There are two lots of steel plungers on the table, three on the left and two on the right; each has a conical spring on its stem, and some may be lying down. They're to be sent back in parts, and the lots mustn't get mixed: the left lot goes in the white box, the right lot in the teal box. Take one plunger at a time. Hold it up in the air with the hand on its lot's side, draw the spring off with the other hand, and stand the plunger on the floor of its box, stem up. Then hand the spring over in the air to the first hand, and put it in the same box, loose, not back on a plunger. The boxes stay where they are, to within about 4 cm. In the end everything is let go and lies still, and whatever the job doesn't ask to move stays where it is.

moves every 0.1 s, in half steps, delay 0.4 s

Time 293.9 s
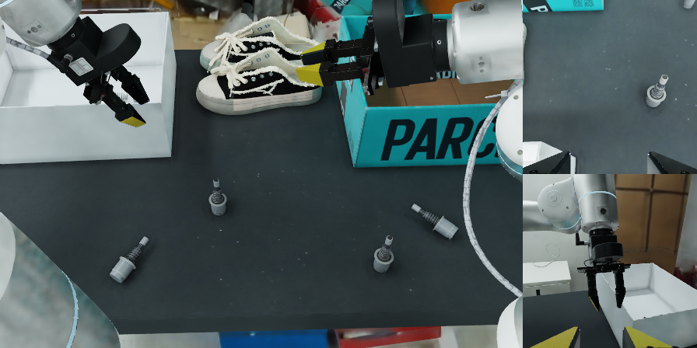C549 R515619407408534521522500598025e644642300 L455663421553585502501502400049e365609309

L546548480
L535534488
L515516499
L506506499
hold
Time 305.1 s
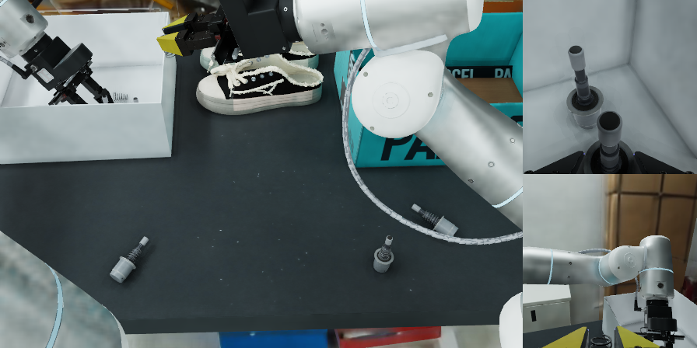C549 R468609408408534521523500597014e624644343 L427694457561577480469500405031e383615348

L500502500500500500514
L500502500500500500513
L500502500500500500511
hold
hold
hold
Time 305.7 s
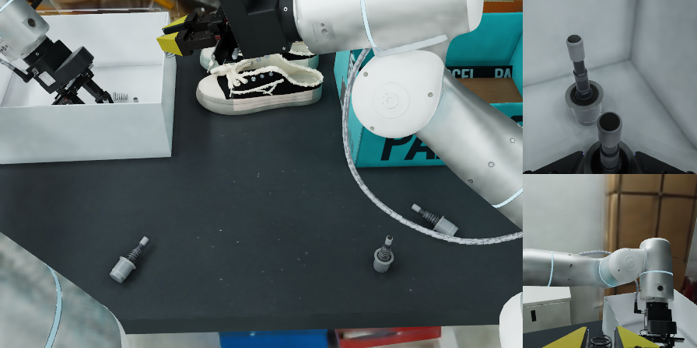C549 R468609408408534521523500597014e624644343 L427694457561577480469500405042e384615349

L500482500
L500464500
L501426502
L501400502
L502374504
L503358501
L508352493502502495500
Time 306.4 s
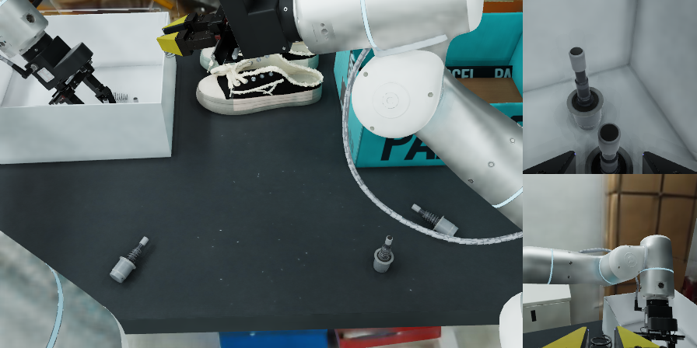C549 R468609408408534521523500597014e624644343 L427689457561576479469499405043e383612348

L514354483501500490500
L526366461497498481500
L537376439494498472500
L547400420491496462500
L556414406490496456500
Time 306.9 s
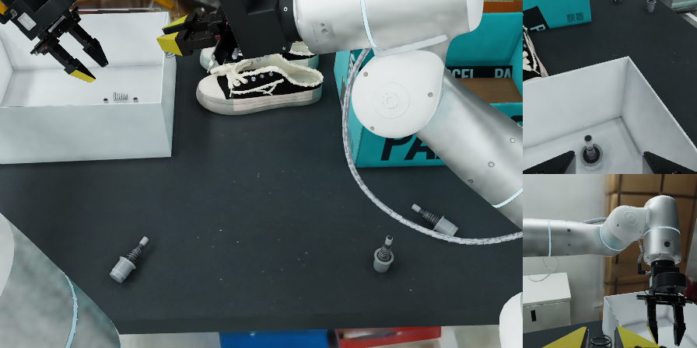C549 R468609408408534521523500597014e624644343 L429656455564574479469499405043e378603345

L560426392489496454500
L563428389490496453500
L566430387492496452500
L566432387490496453500
L566444400493498463500
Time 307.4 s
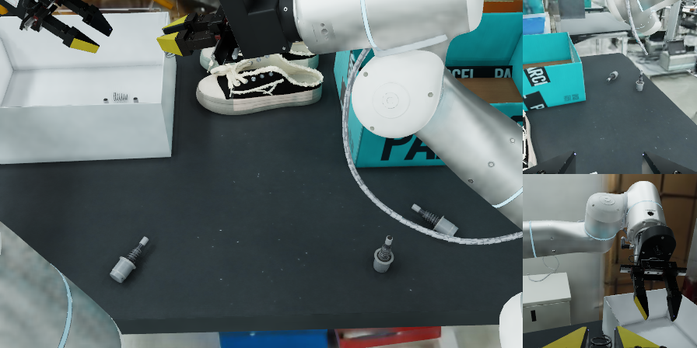C549 R468609408408534521523500597014e624644343 L442631436586546476474498403043e374614331

L569458413496500472500
L559476441499502485500
L548490463501502493500
L524496482
L509498488
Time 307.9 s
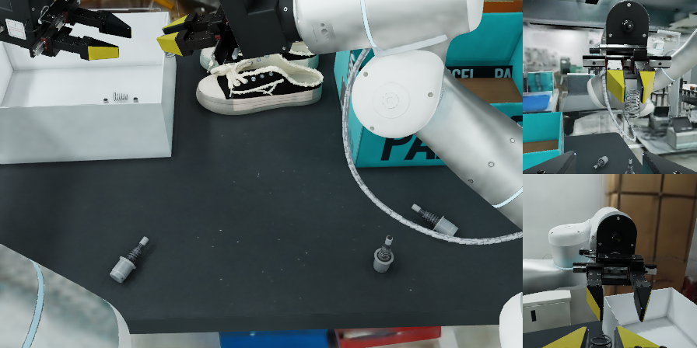C549 R468609408408534521523500597014e624644343 L457616415597510479479499402043e377638312

L500498496
hold
hold
hold
hold
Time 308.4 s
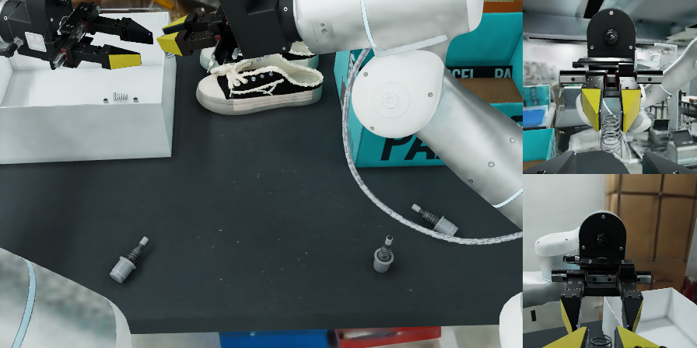C549 R468609408408534521523500597014e624644343 L463614410597507478478500402043e380644307

hold
L512500498500500500491
L524502494500500500491
L540504490500502500494
L550506487
L545504487
L536502487
L519502492
L509502495
hold
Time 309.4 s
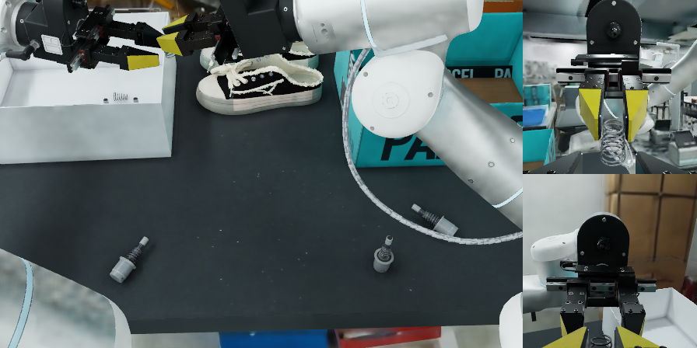C549 R468609408408534521523500597014e624644343 L471615408597507479479499402034e381646307

hold
hold
L503500501500500500466
L501500502500500500466
L500500500500500500480
L500500500500500500482
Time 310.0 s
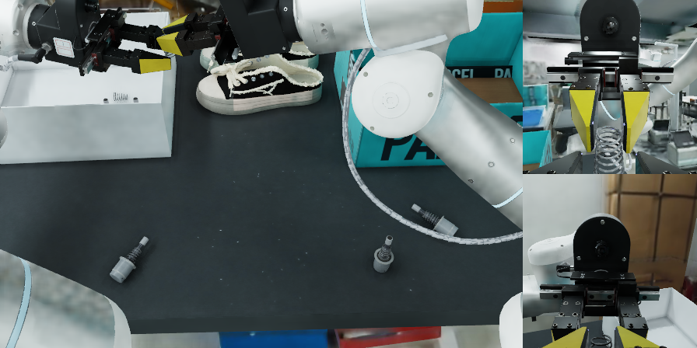C549 R468609408408534521523500597014e624644343 L473615407597507478478500402034e382647307

L500500500500500500482
L500500500500500500482
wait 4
R500500500500500500514
R500500500500500500510
R500500500500500500505
hold
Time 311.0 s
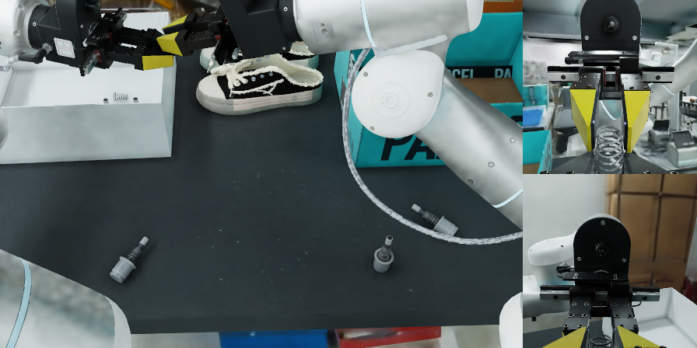C549 R468609408408534521523500597014e624644343 L473615408597507478478500402019e382647307

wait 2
L484498504
L468498508
L442504531502496508490
L423512551504494516490
L411522580507490530490
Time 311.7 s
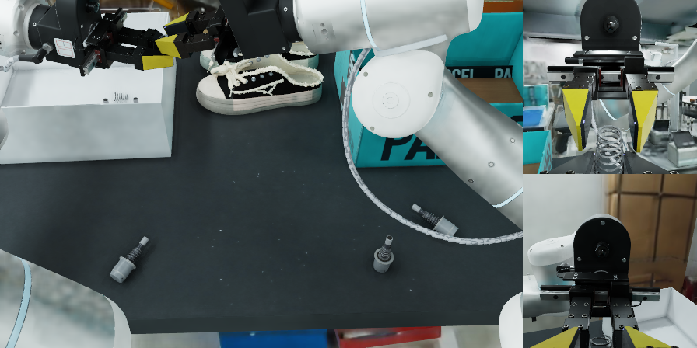C549 R468609408408534521523500597025e624644343 L473615407597507477477500403019e381646307

L411534601509486541490
L411534609509486545490
L413536608507488546490
L412534607507488546490
L414536606505486547490
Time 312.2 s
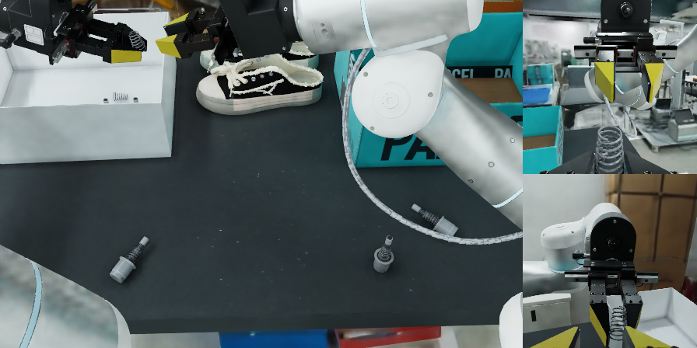C549 R468609408408534521523500597025e624644343 L457621420595527483482500402019e375634313

L414534606504486546490
L416536605504488546490
L417536607501488545490
L419536603501488545490
L420546600501488547490
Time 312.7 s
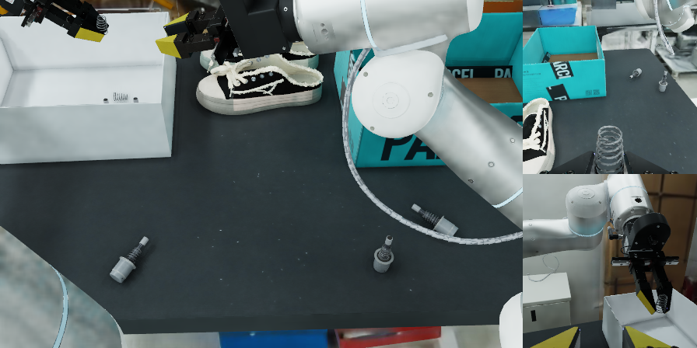C549 R468609408408534521523500597025e624644343 L436632445576565494492500400019e370609328

L424556596498488551490
L436578580497490554490
L448598567497492556490
L468620538494496556490
L483630518493500554490
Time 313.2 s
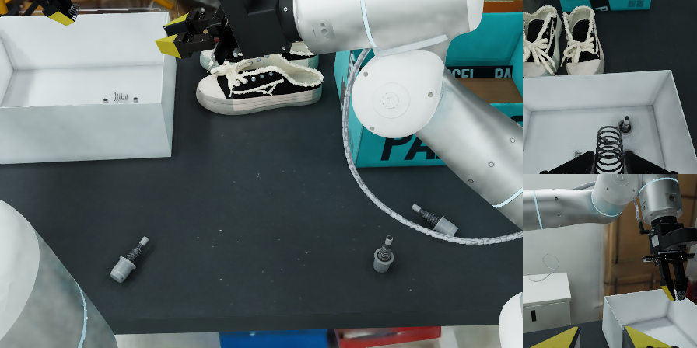C549 R468609408408534521523500597025e624644343 L415643470542591502503501400019e376590344

L496636502494502540490
L503638496496502530490
L496626493497500515490
L495612491496502505490
L492582493
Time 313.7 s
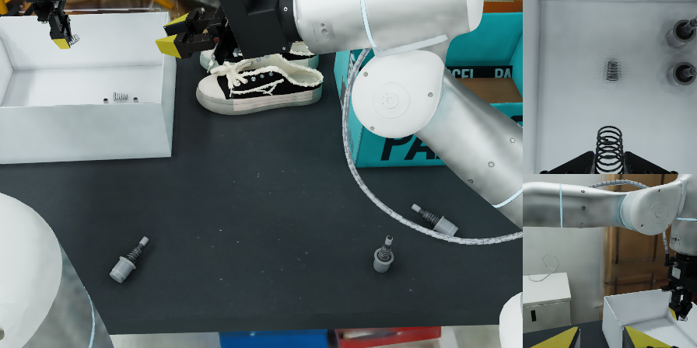C549 R468609408408534521523500597025e624644343 L407671481498600501506502400019e385585356

L488560495
L494538501
L496528500
L496514500
L496506500
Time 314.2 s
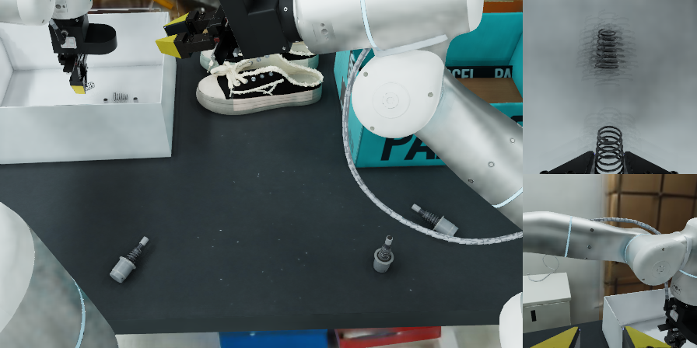C549 R468609408408534521523500597025e624644343 L407695480492600500506500400019e389594360

L496500502
L496500502
L496500500
L496500500
hold
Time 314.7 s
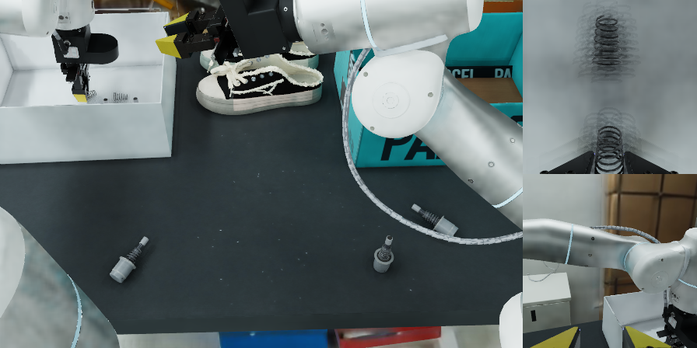C549 R468609408408534521523500597025e624644343 L407698480491600499506500400019e390596361

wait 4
L498500501500500500532
L500500500500500500532
L500500500500500500526
L500500500500500500507
hold
hold
hold
R507504501 L500484500
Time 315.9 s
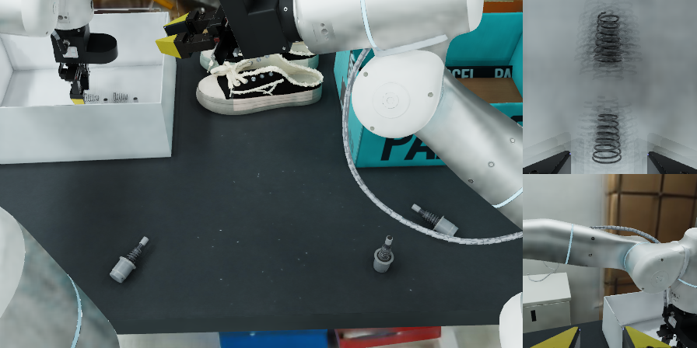C549 R468609408408534521523500597025e624645343 L406698480491600499506500400049e390596361

R513506500 L500466500
R522510499 L503432501
R527512499 L506410503
R536516499 L507382505
R542518498 L507368505
R551522497 L510358501504498500500
R558524498 L512358498
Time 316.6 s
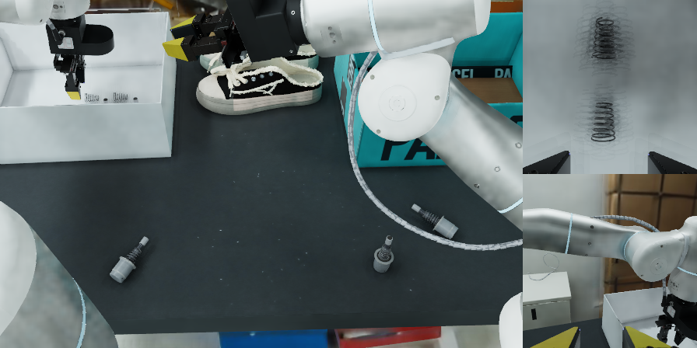C549 R471611408408534521522500597025e626645339 L405688479491600498506499400049e389589360

R560526497 L528382460501490502500
R560524497 L541406428501478506500
R551522497 L552458399500476509500
R546518500 L561494383500476509500
R536514499 L561520369496476509500
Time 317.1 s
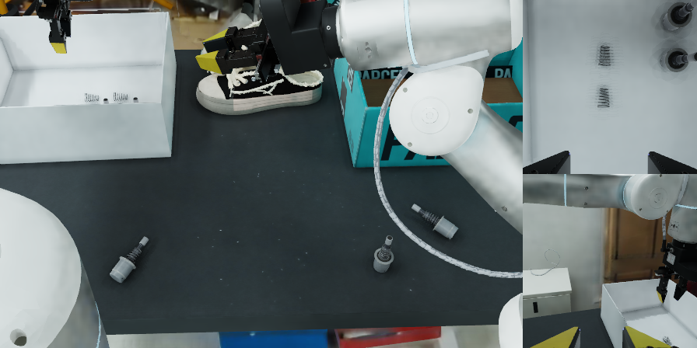C549 R483616408408534521522500598025e632647327 L407657476490599498513500401049e385574355

R530512500 L558526368494474510500
R521508497 L557528371493474508500
R518508499 L557528369493474508500
R511504499 L555528370493474508500
R504502500 L555528370491474509500
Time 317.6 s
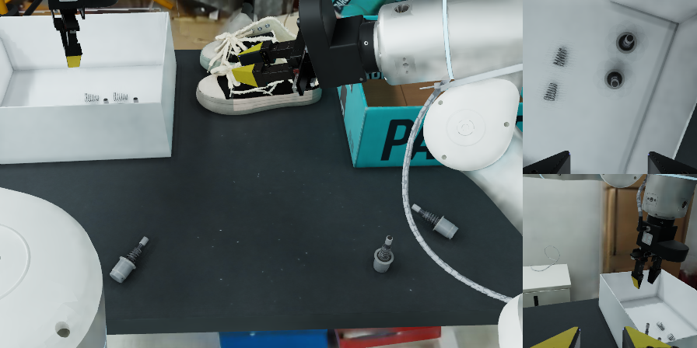C549 R493620407408534521522500597025e636648316 L420654449483598494541501409049e378565343

L555526370490474507500
L556526372492474507500
L553528371492474507500
L554528368490474507500
L554536373489474506500
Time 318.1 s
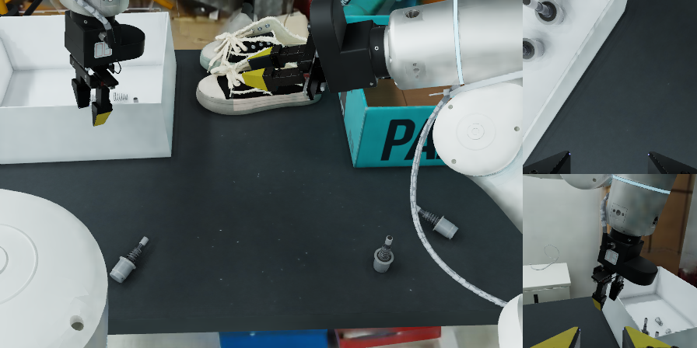C549 R496621407408534521523500597025e637648313 L433661418479596483566501425049e375562335

L552544378488474504500
L536560408492482502500
L523572437494492501500
L511562462494496501500
L506548478
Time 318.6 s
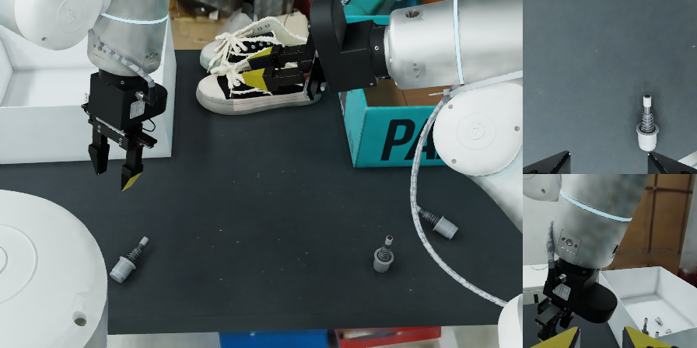C549 R496621407408534521523500597025e637648313 L446669389480594471585501447049e373563331

L503524494
L502508499
hold
hold
hold
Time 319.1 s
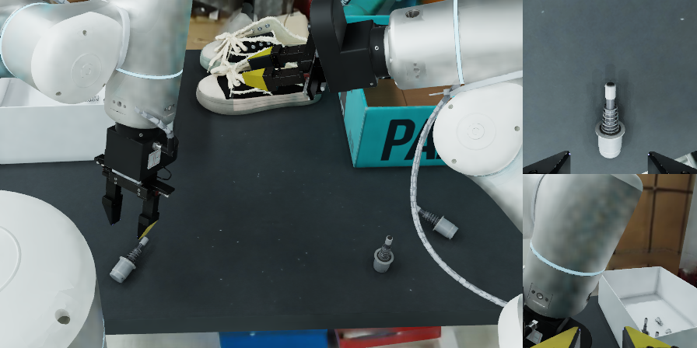C549 R496621407408534521523500597025e637648313 L449681380481593467587500450049e372568333

hold
L500512500495500503500
L498524496489500506500
L495546491480502513500
L493560488471502518500
L491562484469502519500
L485556481473500517500
L483542482480500513500
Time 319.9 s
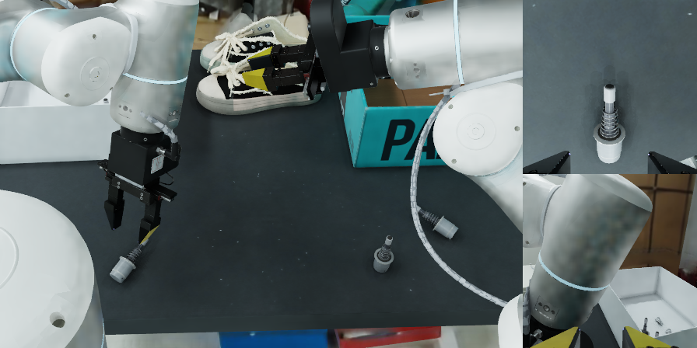C549 R496621407408534521523500597025e637648313 L449685380477589461587500450049e375570339

L485530485485500510500
L491514491491500505500
L495506496
hold
hold
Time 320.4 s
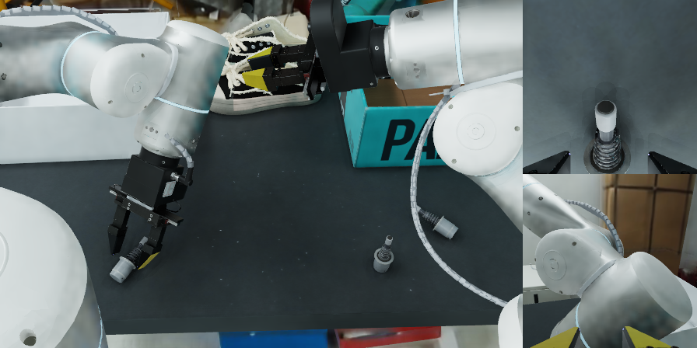C549 R496621407408534521523500597025e637648313 L446696375467576444586501450049e384575354

hold
L500500500500500500460
L500500500500500500460
L500500500500500500464
L500500500500500500469
L500500500500500500469
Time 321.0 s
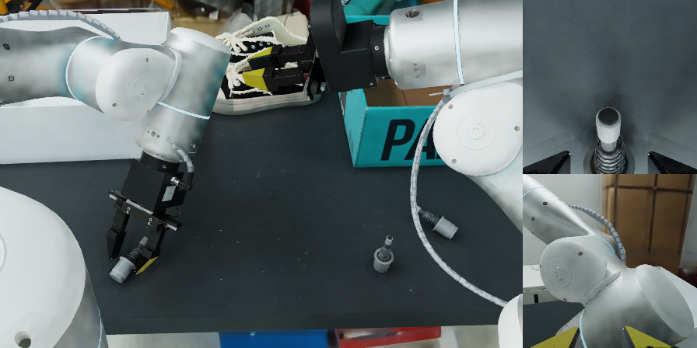C549 R496621407408534521523500597025e637648313 L446697375466575443586500449036e386575356

L500500500500500500469
L500482500505506497490
L500464500512512493490
L504426503521520484490
L505400502529528478490
L512378509539536467490
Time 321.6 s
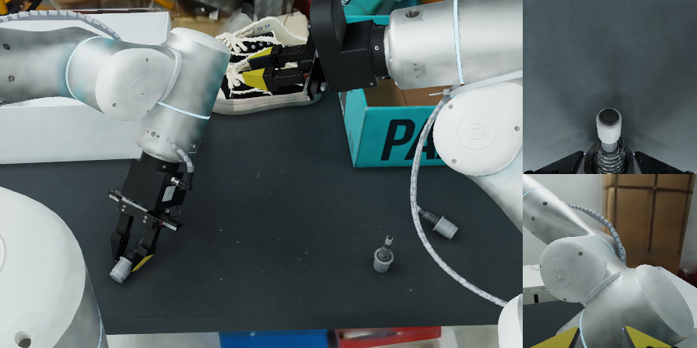C549 R496621407408534521523500597025e637648313 L445697375466575444586501448031e384573352

L518368513544542460490
L524378523545542453490
L523396531543542449490
R493500499 L526416536538538445490
R487500500 L525428541533534443490
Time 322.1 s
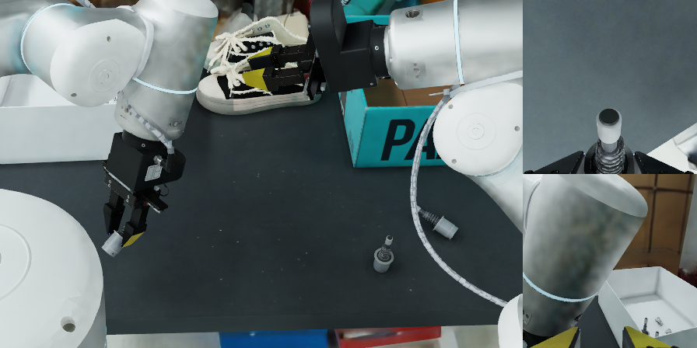C549 R496621407408534521523500597025e637648314 L447674378474593475567498426031e372568329

R473502501 L528438547525532441490
R463504499 L528446551522532440490
R453506498 L527450558517532439490
R447506499 L523452560510532438490
R444506498 L524452565504534436490
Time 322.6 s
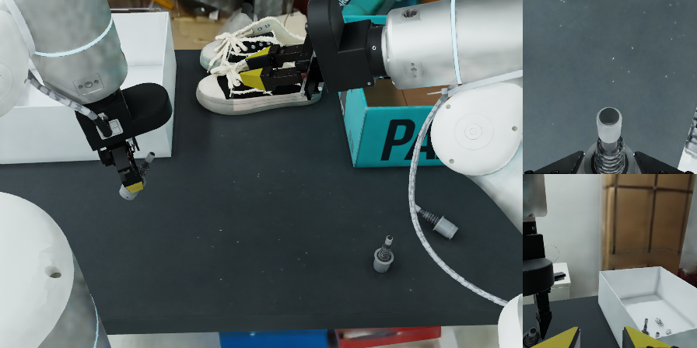C549 R494621407408534522523500597025e636648316 L457654388521597506530499405031e361584293

R444506498 L526452565500536436490
R453506498 L523458563496530446490
R461506499 L520466558493526454490
R470504500 L516478542494518467490
R478502501 L511488533493512479490
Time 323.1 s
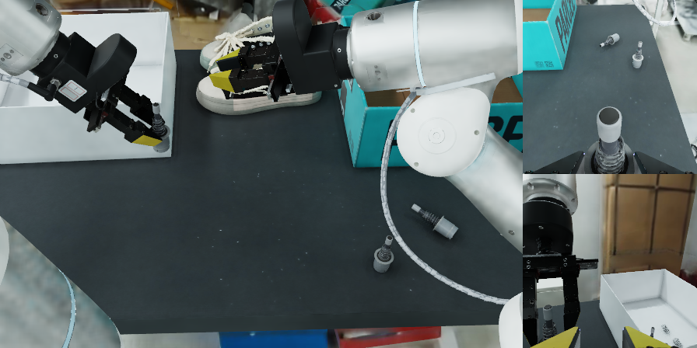C549 R482622407408534522523500597025e631650323 L467640400572569496493501400031e364611291

R489502501 L504494516497506490490
R496502500 L501498511
hold
hold
hold
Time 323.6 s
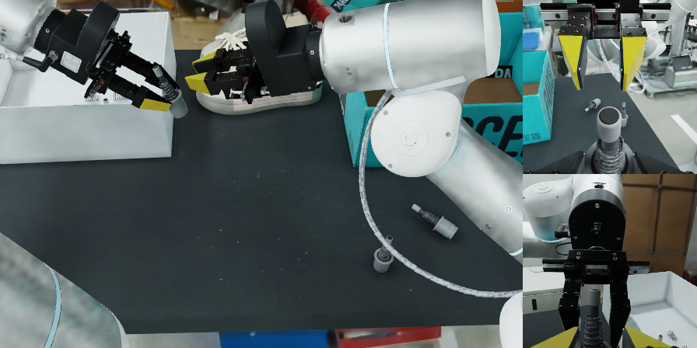C549 R476623407408534521522500597025e627651329 L470634408586547480478500403031e368623305

R486504503
R476508506
R461514508
R451518511
R456518508
R469514506
R485508501
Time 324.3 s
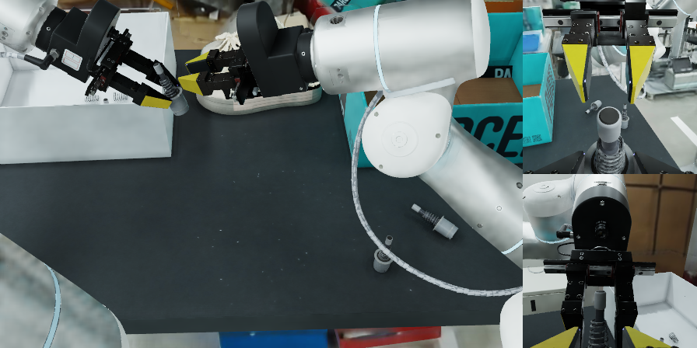C549 R472624408408533522523500597025e625652331 L470634408586547480478500402031e368623306

R494504501
hold
hold
hold
hold
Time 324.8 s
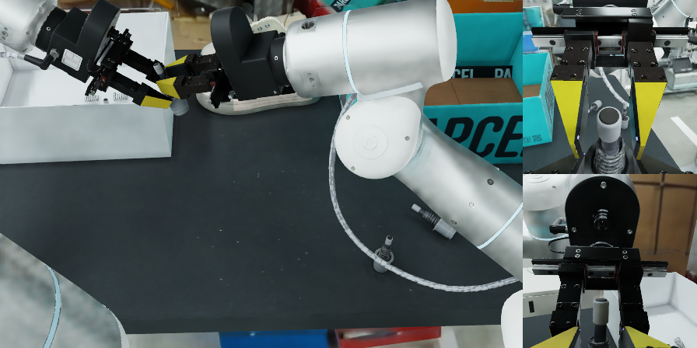C549 R466627409408534521523500597025e620654335 L470634408586547480478500402031e368623306

R499498498500500500495
R499498498500500500495
R499498498500500500494
R499498498500500500494
R499496498502500499494
R499494498502500499494
R499490498500500500495
R500488500500500500495
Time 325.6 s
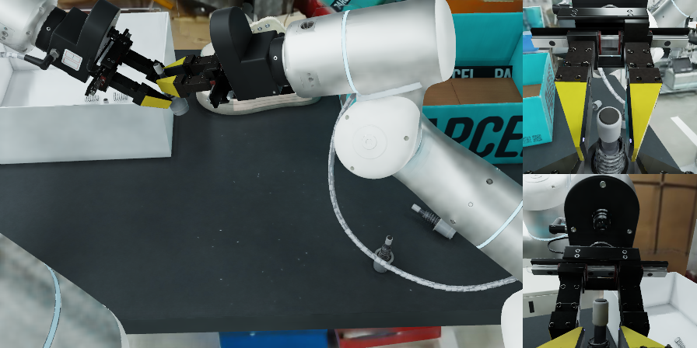C549 R465627409408534521523500597017e620653336 L470634408586547481478500402031e368623306

R498488501500500500495
R498488501500500500507
R496482500
R494478501
R489464501
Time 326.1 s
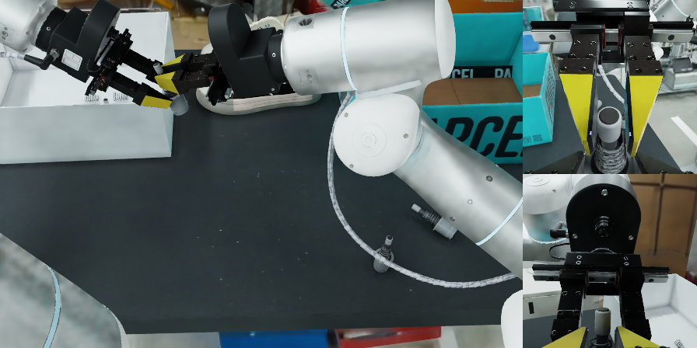C549 R465625409408534521523500597015e620653337 L470634408586547481478500402031e368623306

R488458502
R486454503
R488456504
R498466501
R507476501
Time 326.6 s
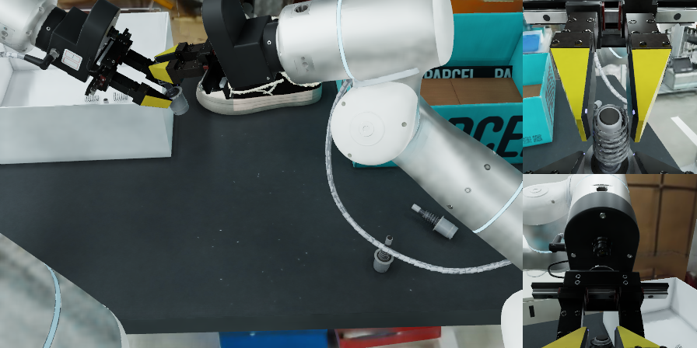C549 R463619409408534521523501597015e619651341 L470634408586547481478500402031e368623306

R523480497
R535478493
R535482493
R527488495
R514494497
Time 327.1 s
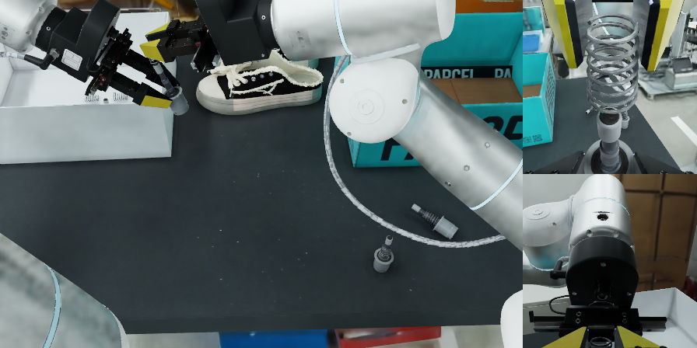C549 R463612409408534521522500597015e619648345 L470634408586547481478500402031e368623306

R506498499
hold
hold
hold
hold
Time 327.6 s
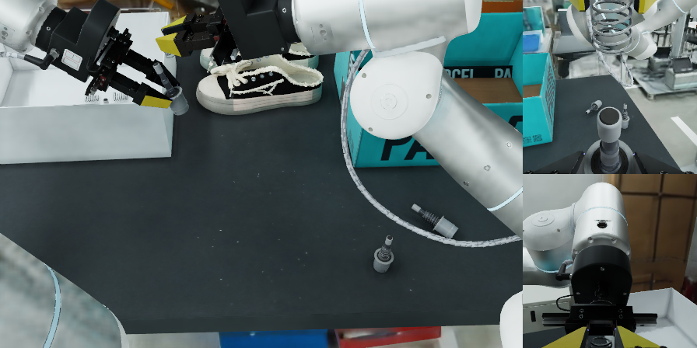C549 R467609408408533521523500597015e622647342 L470634408586547481478500402031e368623307

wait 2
L486502512501502502490
L472506524501502506490
L444510551504500512490
L423510567505502513490
L404512586504502516490
L392516599504500520490
L386514605505500522490
L388514604506500519490
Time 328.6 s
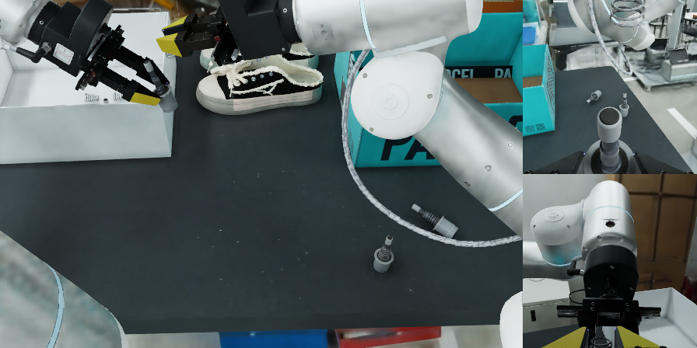C549 R468609408408534521523500597015e622647342 L462637414582552478474500403031e368617313

L388514604506500519490
L387518602504500520490
L392532599503500519490
L398550594505500518490
L420586571503498514490
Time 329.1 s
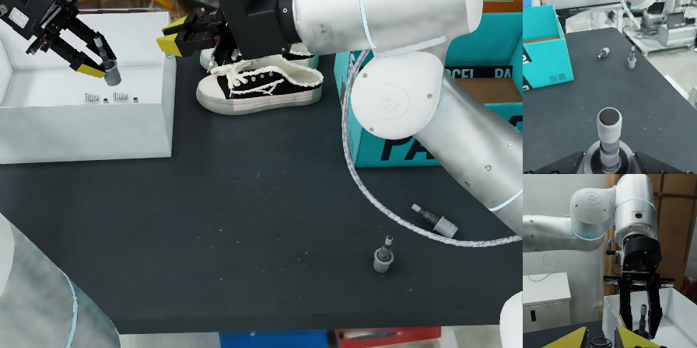C549 R468609408408534521523500597015e622647342 L436642436571567478470501405031e370602329

L441614550500498509490
L469636523
L486642508
L496632497
L496620497
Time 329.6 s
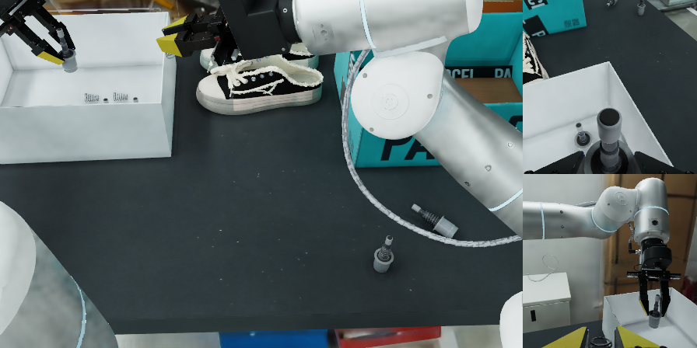C549 R468609408408534521523500597015e622647342 L414658456561577481467502406031e377596344

L497590499
L499566498
L497540499
L497530499
L496516502
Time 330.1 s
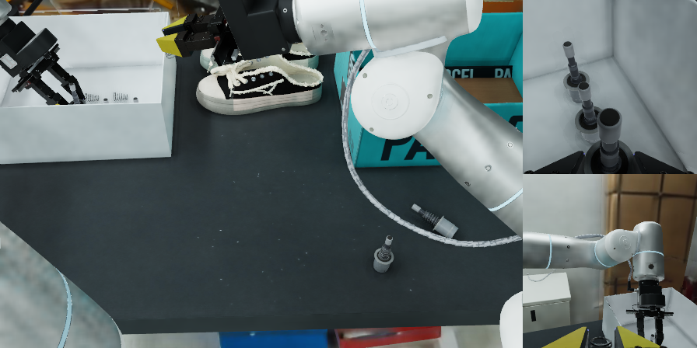C549 R468609408408534521523500597015e622647342 L413688457561577480468501405031e381608348

L498506501
hold
hold
hold
hold
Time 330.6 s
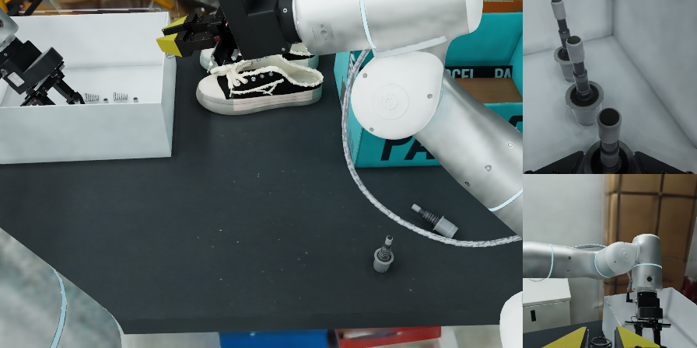C549 R468609408408534521523500597015e622647342 L413694457561577480468500405031e383612349

hold
L498502501499500503514
L498502501499500503513
L500502500501500502511
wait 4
L499482498
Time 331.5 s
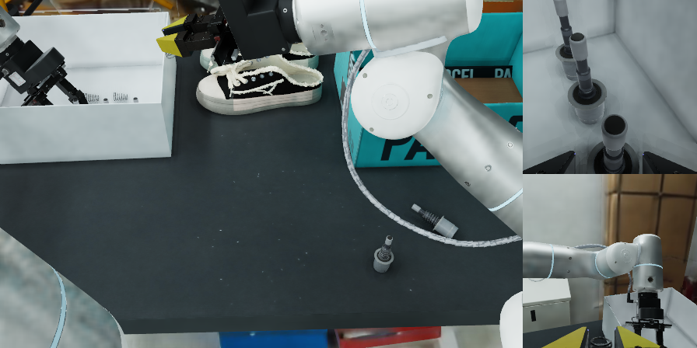C549 R468609408408534521523500597015e622647342 L413695457560578480468501405043e383611349

L497466499
L499434503
L502410504
L503382505
L503368505
L509362500503500496500
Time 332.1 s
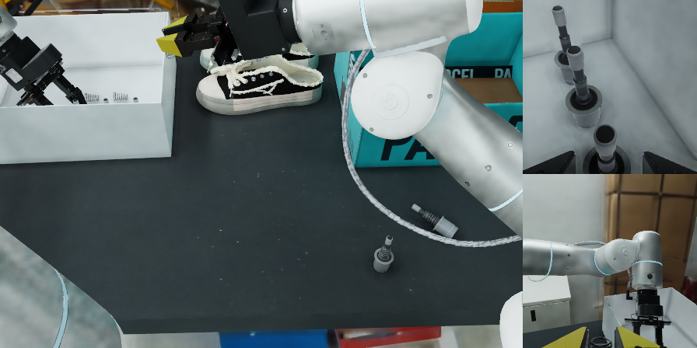C549 R468609408408534521523500597015e622647342 L412689456560578480469499405043e381608348

L516362491501500493500
L530372472498500483500
L544380460497498477500
L560402438493496470500
L571416425492496464500
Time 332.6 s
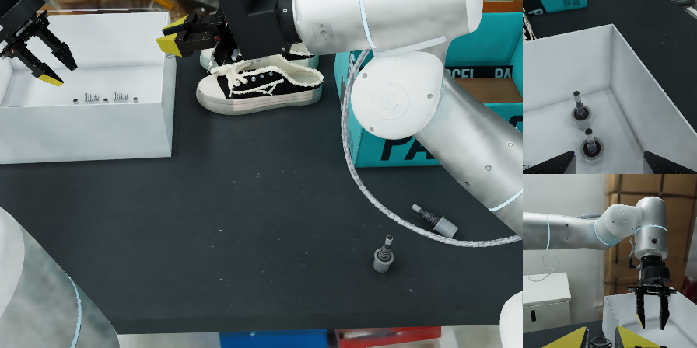C549 R468609408408534521523500597015e622647342 L414658455562576479469499405043e377598345

L578434412491498459500
L582438408491498459500
L585440406493498458500
L588438407493498458500
L587440405493498458500
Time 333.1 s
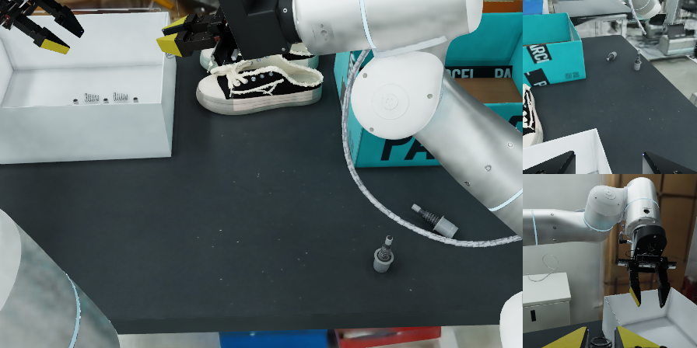C549 R468609408408534521523500597015e622647342 L430634440581554477474499404043e373605334

L586442403493498458500
L582456417495500466500
L578470430498500476500
L562482455500502487500
L546492471502502495500
